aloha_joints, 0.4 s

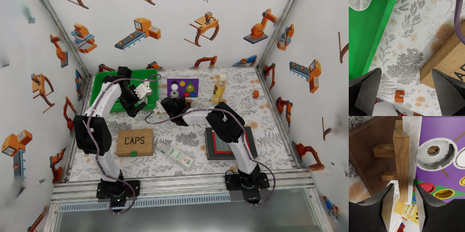R joints 47 126 79 7 44 -60, 454 -33 64, 88 -7 -46, 46 -3 89, 33. L joints -11 103 92 -65 7 51, 368 242 136, 21 -18 -96, -87 -49 -10, 81. Camera -193 27 950, 52 -1 -85, -5 -100 -2
[-0.187, 1.803, 1.611, -1.134, 0.115, 0.893, 0.84, 0.814, 2.191, 1.372, 0.127, 0.759, -1.046, 0.34]

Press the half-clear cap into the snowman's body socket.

[-0.187, 1.803, 1.611, -1.134, 0.114, 0.893, 0.85, 0.813, 2.188, 1.365, 0.124, 0.756, -1.044, 0.35]
